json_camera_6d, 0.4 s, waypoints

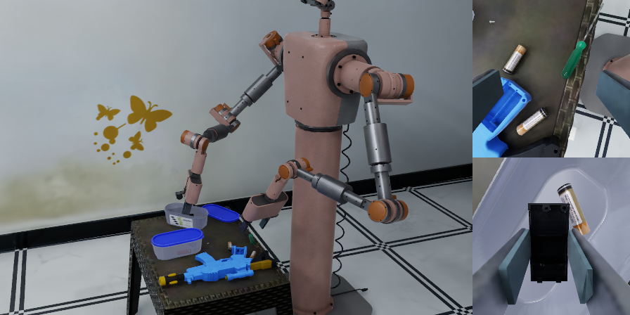R -197 218 2027, -26 92 29, -16 -34 93, 29. L 57 243 1826, -34 68 65, 82 -13 56, 78. Camera 941, 0 -94 -34
{"right": {"position": [-0.197, 0.218, 2.027], "rotation": [-0.952, -0.193, -0.238, -0.162, -0.340, 0.926], "gripper": 0.029}, "left": {"position": [0.057, 0.243, 1.826], "rotation": [-0.467, -0.718, 0.516, 0.817, -0.126, 0.563], "gripper": 0.078}}

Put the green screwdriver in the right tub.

{"right": {"position": [-0.196, 0.221, 2.029], "rotation": [-0.952, -0.190, -0.241, -0.164, -0.347, 0.923], "gripper": 0.044}, "left": {"position": [0.057, 0.243, 1.826], "rotation": [-0.465, -0.724, 0.510, 0.816, -0.126, 0.564], "gripper": 0.078}}
